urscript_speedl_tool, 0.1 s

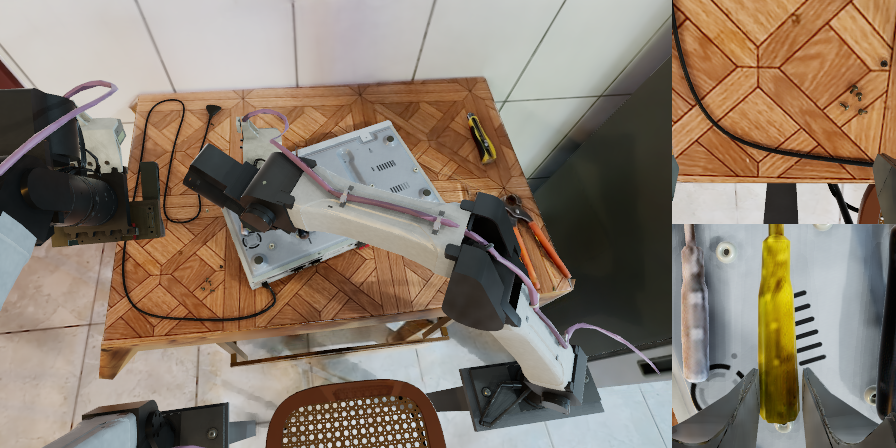R -91 596 327, -10 78 62, 99 2 14, 18. L -277 507 243, -6 89 46, 99 0 12, 86. Camera 694, 5 89 46, 100 -5 0

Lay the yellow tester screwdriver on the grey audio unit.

speedl(in_tool([-0.047, 0.003, 0.057, 0.00, 0.02, -0.04]), a=5) # right
rq_move(255) # right
speedl(in_tool([0.000, 0.000, 0.000, 0.00, 0.00, 0.00]), a=5) # left
rq_move(0) # left
